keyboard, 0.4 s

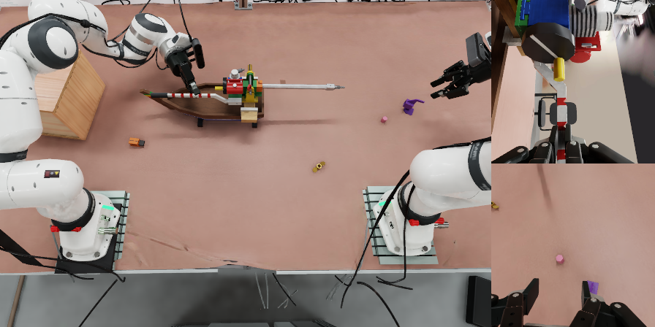R 643 847 611, -56 83 4, 30 16 94, 53. L -169 848 600, 48 -2 -87, 1 -100 2, 12. Camera 1027, 0 93 37, 100 0 0

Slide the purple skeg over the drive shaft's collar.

R> d35 f27 s1 i5 e5 j3 L> x12
